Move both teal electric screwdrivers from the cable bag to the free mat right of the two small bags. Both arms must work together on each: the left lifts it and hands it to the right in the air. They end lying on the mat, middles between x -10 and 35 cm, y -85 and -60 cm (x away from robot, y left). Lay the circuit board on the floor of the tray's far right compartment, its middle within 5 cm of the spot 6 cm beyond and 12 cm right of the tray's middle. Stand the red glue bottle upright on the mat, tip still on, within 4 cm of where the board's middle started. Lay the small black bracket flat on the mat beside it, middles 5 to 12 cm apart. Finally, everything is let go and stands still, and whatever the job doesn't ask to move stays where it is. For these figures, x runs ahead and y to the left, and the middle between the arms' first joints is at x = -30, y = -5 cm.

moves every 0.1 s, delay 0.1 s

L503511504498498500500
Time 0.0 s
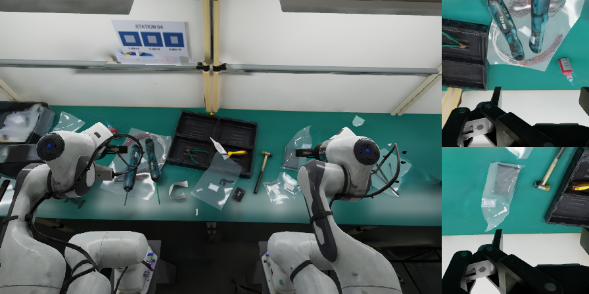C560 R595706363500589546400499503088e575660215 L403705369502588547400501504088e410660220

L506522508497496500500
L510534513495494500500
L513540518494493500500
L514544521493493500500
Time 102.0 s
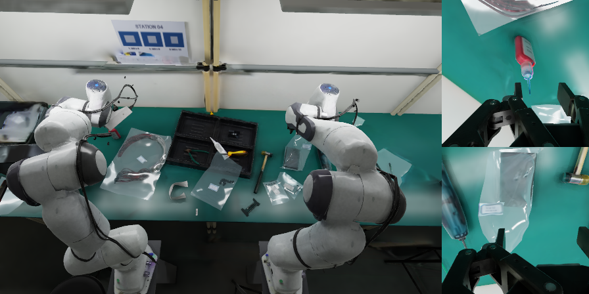C560 R606745411501600508402500520083e582635297 L365753435472594519441499419045e403643318

L496517506501500499512
L494525508501500499511
L492532512
L491537516
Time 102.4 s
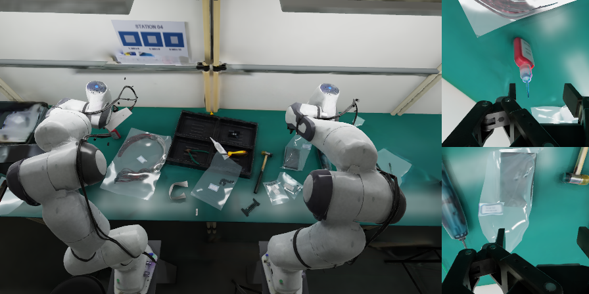C560 R606745411501600508402500520083e582635297 L364756435472594519441499419057e402643319

L491539518
L493531517
L493527518
L493522519
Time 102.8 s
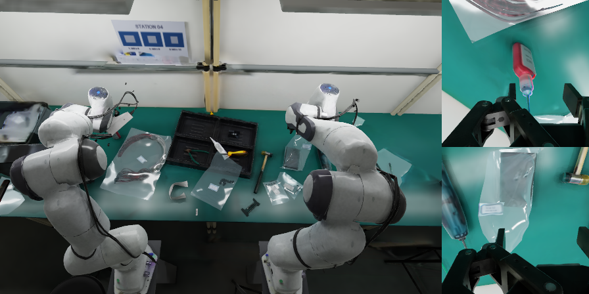C560 R606745411501600508402500520083e582635297 L363765435473594519441499420057e401646323

L492520519
L493518518
L493518518
L494517517
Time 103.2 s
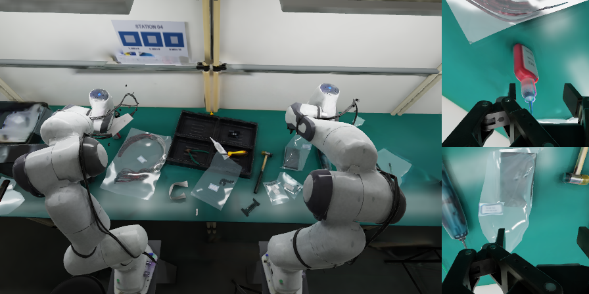C560 R606745411501600508402500520083e582635297 L362768437473594519441499420057e400648326

L494517517
L494517517
L494517516
L495515516
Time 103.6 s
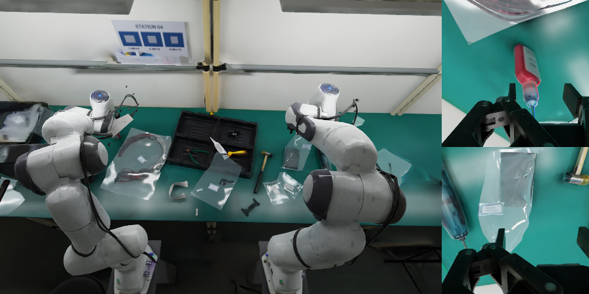C560 R606745411501600508402500520083e582635297 L361771438473594519441499420057e399649328

L495512515
L496510514
L496508514
L496508513
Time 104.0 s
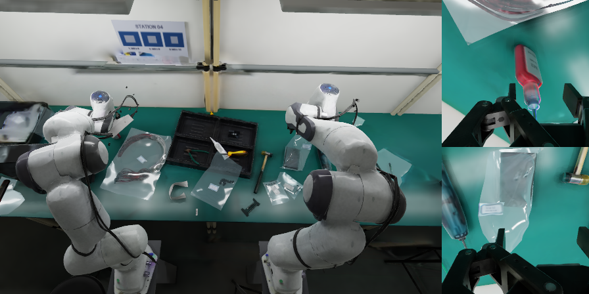C560 R606745411501600508402500520083e582635297 L361772438473594519441499420057e399650329

L497508513
L497508511
L498507508
L499504505
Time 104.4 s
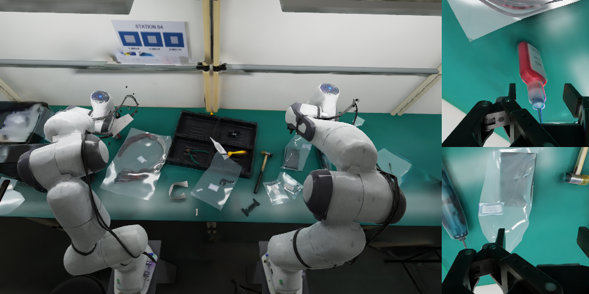C560 R606745411501600508402500520083e582635297 L360774441473594520441500419057e398652330

L500500502
L500498500
L500496498
L500497497
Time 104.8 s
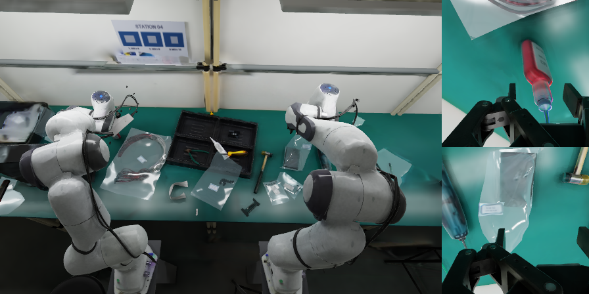C560 R606745411501600508402500520083e582635297 L360774442473594520441500419057e398653332

L500498497
L501498497
L501498497
L501498497
L501498497
L501498497
L501498497
L500498496
L500499496
L500499496
L500500497
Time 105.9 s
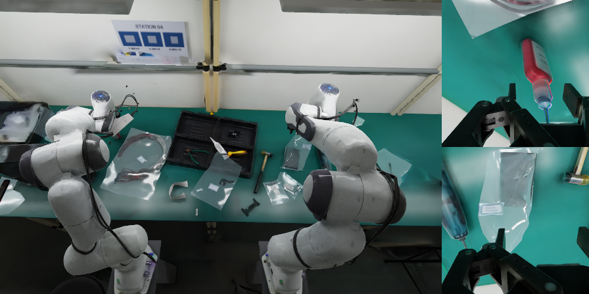C560 R606745411501600508402500520083e582635297 L360774442473594521441500419057e398653332

L500500498
hold
hold
hold
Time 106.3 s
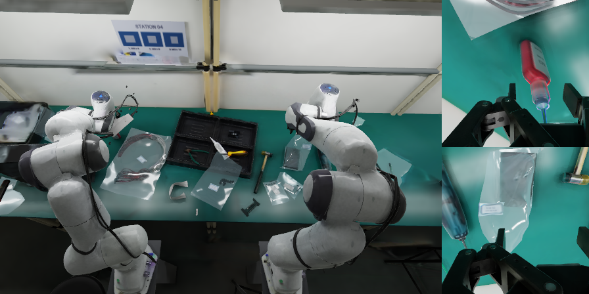C560 R606745411501600508402500520083e582635297 L360774441473594520441500419057e398652331

hold
L500500500500500500460
L500500500500500500460
L500500500500500500460
L500500500500500500461
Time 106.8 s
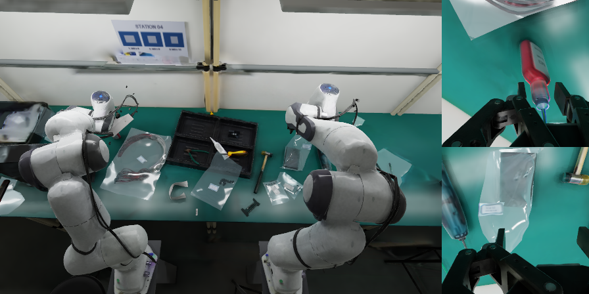C560 R606745411501600508402500520083e582635297 L360774441473594520441500419022e398652331

L500500500500500500477
L500500500500500500481
L500488500500500500481
L500476500500500500481
L501462500
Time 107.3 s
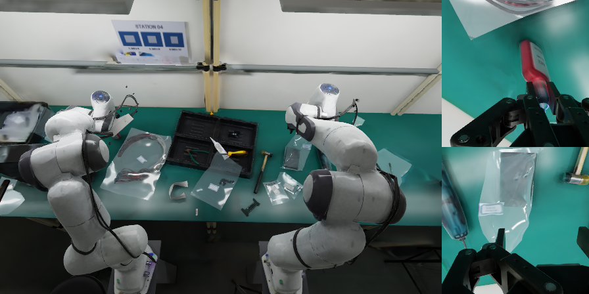C560 R606745411501600508402500520083e582635297 L360773441472594520441500419019e398652330

L503453499
L510450497
L516451495
L525458490499506498490
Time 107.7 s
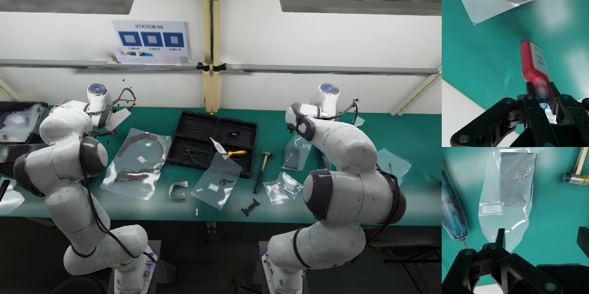C560 R606745411501600508402500520083e582635297 L360758441470593520442499418019e400647324

L532465485499510497490
L540475480499513497490
L544483476499515497490
L546490474499515497490
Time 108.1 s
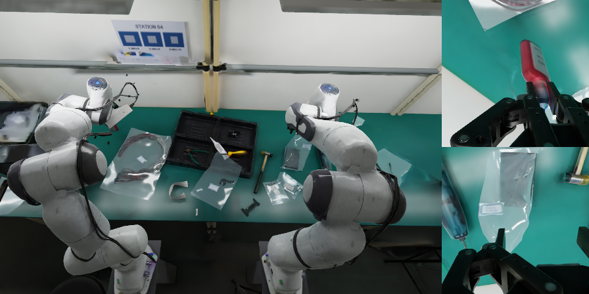C560 R606745411501600508402500520083e582635297 L369749437472593522435498424019e404642316

L547494474500515497490
L548497475501515497490
L548498476501515497490
L548498477501515497490
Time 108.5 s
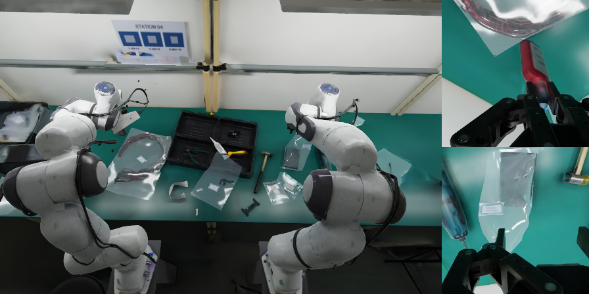C560 R606745411501600508402500520083e582635297 L380748430475594523427497432019e407638309

L547497478501515497490
L547496478502515497490
L547495478502514498490
L546495478502514498490
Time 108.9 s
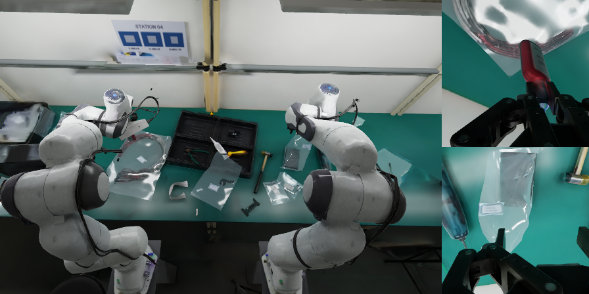C560 R606745411501600508402500520083e582635297 L395749422479594526418497443019e411635301

L547494478502514498490
L547494478502515497490
L546494479502515497490
L546494479502515497490
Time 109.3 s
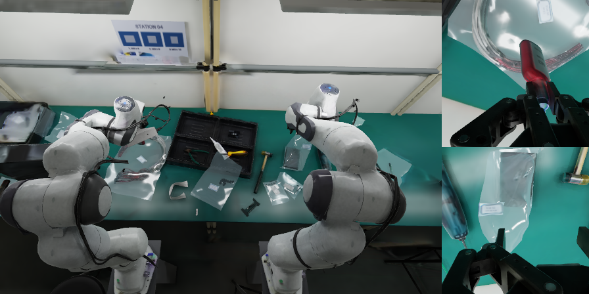C560 R606745411501600508402500520083e582635297 L407749417482594528412497452019e414634295

L546493479502514498490
L546493479502514498490
L547493479502515498490
L547493479502515497490
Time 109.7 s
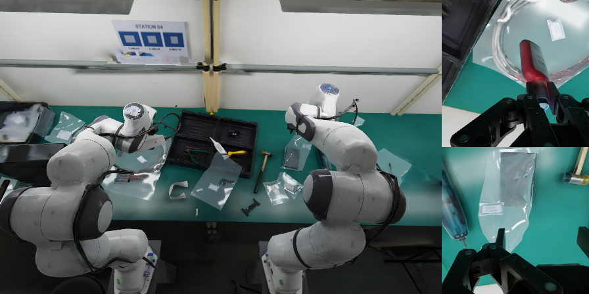C560 R606745411501600508402500520083e582635297 L421749409486594530407497464019e416633288

L547493479503515497490
L546493479503514497490
L546493479503514498490
L546492479502514498490
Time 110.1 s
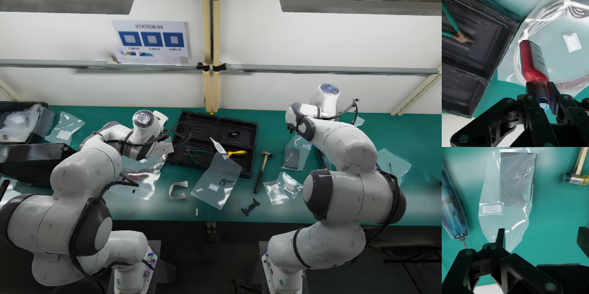C560 R606745411501600508402500520083e582635297 L434749402490594531403498476019e418633282

L547492480502515497490
L547492480502515497490
L547492480502515497490
L547492480502514498490
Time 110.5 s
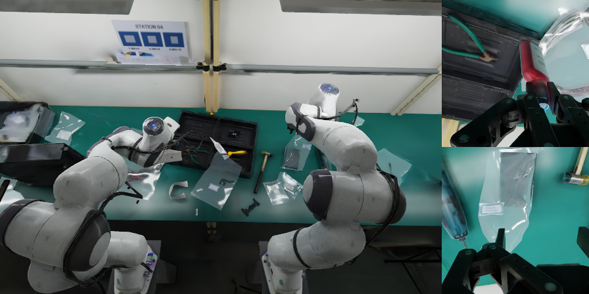C560 R606745411501600508402500520083e582635297 L447749395494595532401498489019e418633277

L547492480502514497490
L548492480502514497490
L547492479502515497490
L547492479502515497490
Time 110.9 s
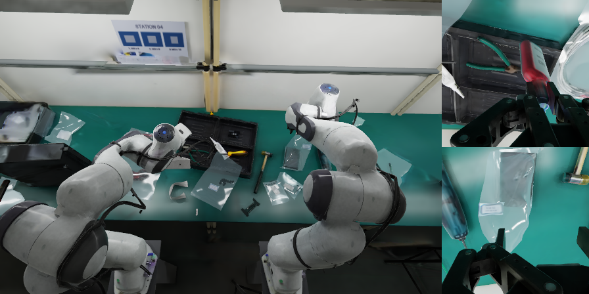C560 R606745411501600508402500520083e582635297 L460749389498595532400498501019e418633275

L548492479502515497490
L548492479502514497490
L549492480502514497490
L549492480502514497490
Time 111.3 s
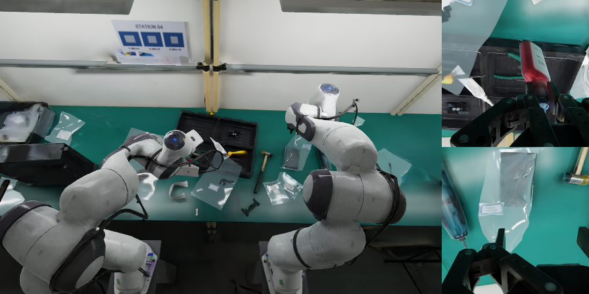C560 R606745411501600508402500520083e582635297 L472749383502595532401498512019e418633273

L549492480501515497490
L550492480501515497490
L551491481501515497490
L553491482501514497490
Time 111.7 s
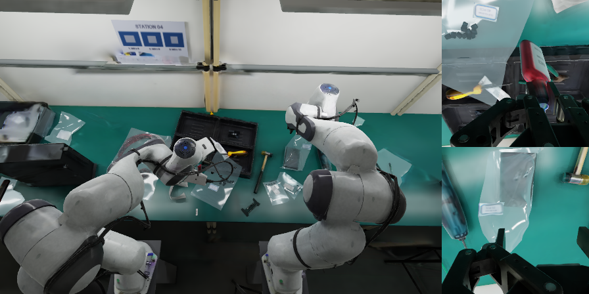C560 R606745411501600508402500520083e582635297 L485749375506594533403497526019e418633272

L555492482500514496490
L556493482499515496490
L557495482499515496490
L559498482498515497490
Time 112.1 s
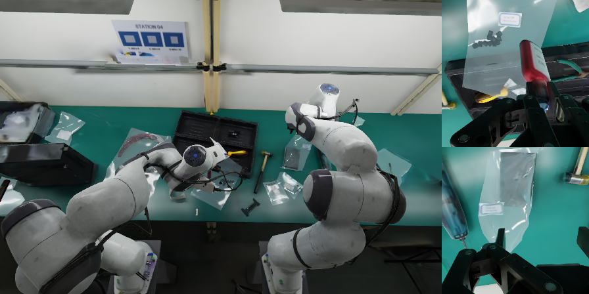C560 R606745411501600508402500520083e582635297 L497747368510594533407497538019e418633272

L560499482498515497490
L561500482498515497490
L561500482498515497490
L561501483498515497490
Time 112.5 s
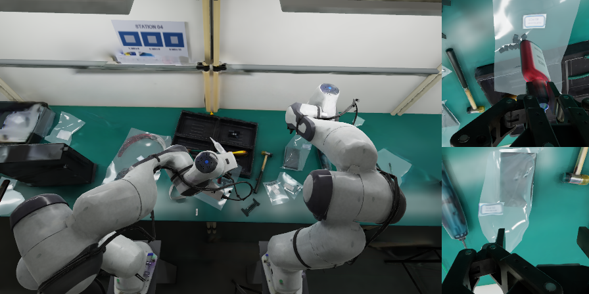C560 R606745411501600508402500520083e582635297 L509747361514594531413497548019e420633274

L561502483498514497490
L561507484498515498490
L560512484498516498490
L554523487498514497490
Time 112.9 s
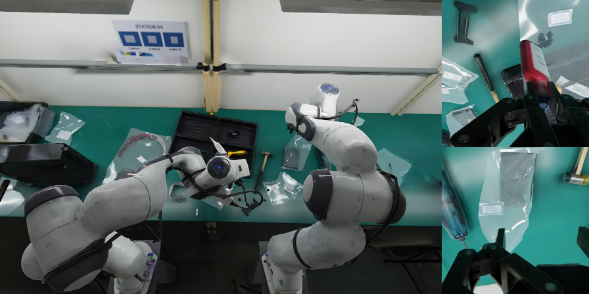C560 R606745411501600508402500520083e582635297 L520747355517594529418497558019e423634279

L547533490498510497490
L536541496498506497490
L529542499497503496490
L525534501497502496490
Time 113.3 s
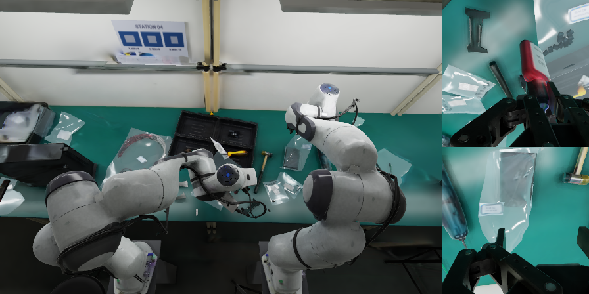C560 R606745411501600508402500520083e582635297 L528757352519594528424496565019e429635288

L522527504497501496490
L520521506498501496490
L520513506498500496490
L519512505498500496490
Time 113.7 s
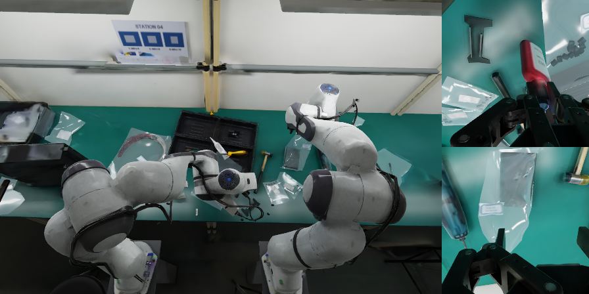C560 R606745411501600508402500520083e582635297 L529766351519594527425496566019e433637296

L519511504498501496490
L519511503499501496490
L519508502498501496490
L520508502498500496490
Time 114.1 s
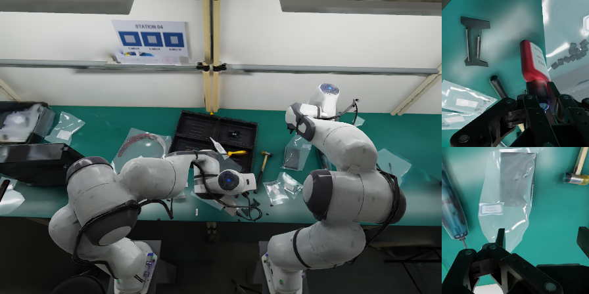C560 R606745411501600508402500520083e582635297 L529769352519594527425496566019e435638299

L520508502498501496490
L519507503499501495490
L519508503498501496490
L518509502498500496490
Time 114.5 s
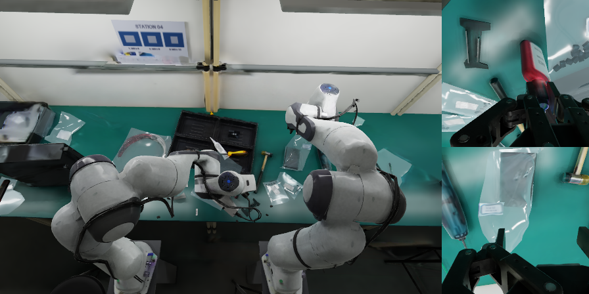C560 R606745411501600508402500520083e582635297 L529771352519594527425496566019e435638300

L518506502498500496490
L519504502498500496490
L519502502498501496490
L519501503499501496490
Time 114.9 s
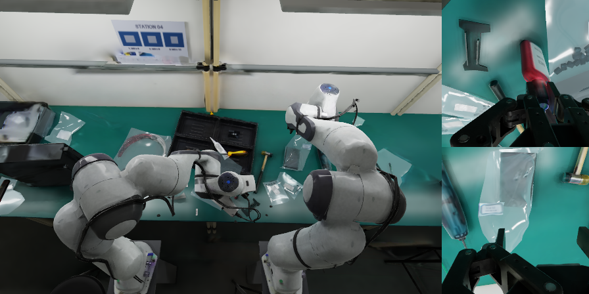C560 R606745411501600508402500520083e582635297 L529773352519594527425497566019e436639302

L518501503499501496490
L518501502499501496490
L516502502498500497490
L511502501
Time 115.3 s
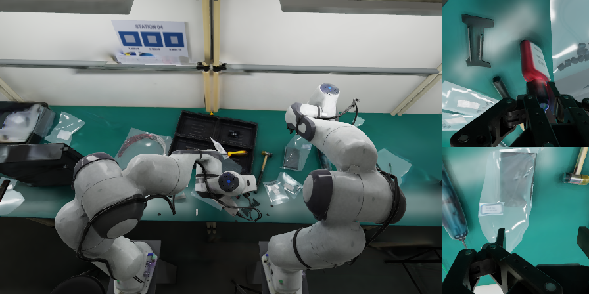C560 R606745411501600508402500520083e582635297 L532772352521594527425498566019e437640303

L506502501
L502500500
hold
L498498500
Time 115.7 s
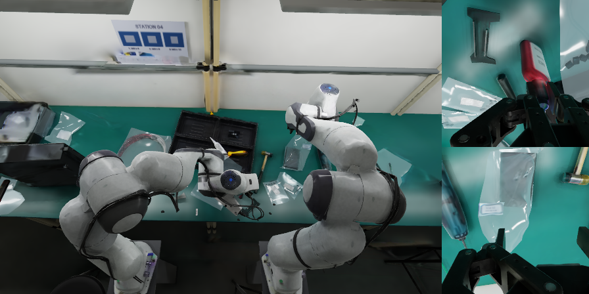C560 R606745411501600508402500520083e582635297 L534774353523594525425500566019e438641305

L498497500
L498497500
L498497500
L498497500
L498497500
L498497500
L498497500
L498497500
L497498499
L497499499
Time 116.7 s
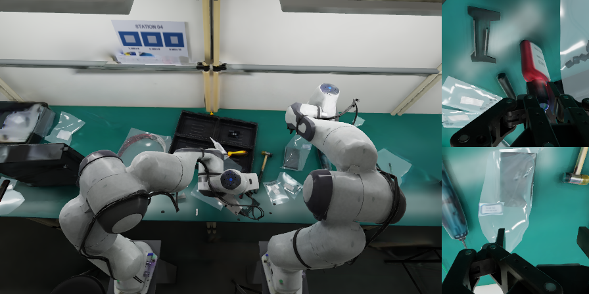C560 R606745411501600508402500520083e582635297 L534773353523594525425501566019e438641305

L497500499
L497501498
L497501498
L497501498500501500540
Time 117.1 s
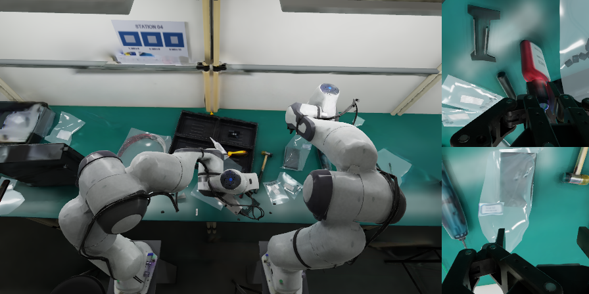C560 R606745411501600508402500520083e582635297 L534773353523594525425501566019e438641304

L498500499500501500540
L499500500500501500540
L500500500500501500540
L500489500500501500527
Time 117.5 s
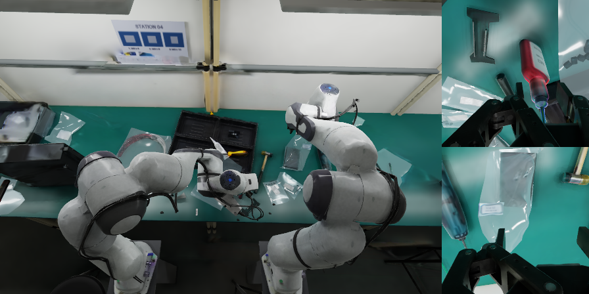C560 R606745411501600508402500520083e582635297 L534773353523594526425500566056e437640303

L500477500500500500514
L499464500
L496455502
L492452500
